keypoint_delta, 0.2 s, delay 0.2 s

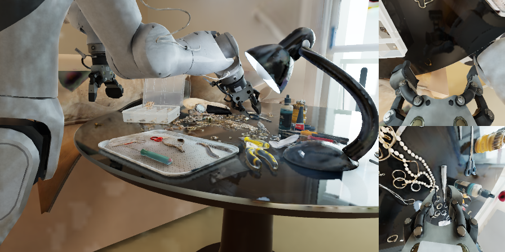R 213 144 861, 52 80 30, 85 -53 -3, 23. L -271 103 836, 4 100 -5, -24 -4 -97, 120. Camera 198, 0 21 98, 100 -1 0

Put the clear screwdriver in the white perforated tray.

R510503512502500494495505496 L500500500499500496501500504
